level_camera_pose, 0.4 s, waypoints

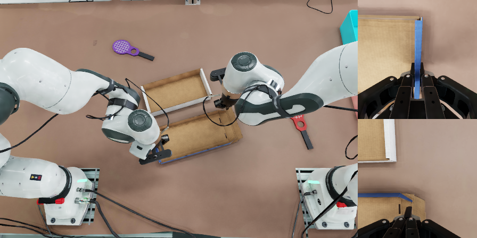R 164 950 380, 0 100 2, 97 -1 25, 0. L -144 1013 227, 0 100 0, -96 0 -30, 10. Camera 1036, -4 94 33, 100 4 0
R541738345500600502597499525000 L464753307500600500404500470010

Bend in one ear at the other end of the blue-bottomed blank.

R537748354500600500595500530000 L464753307501600500405500470000
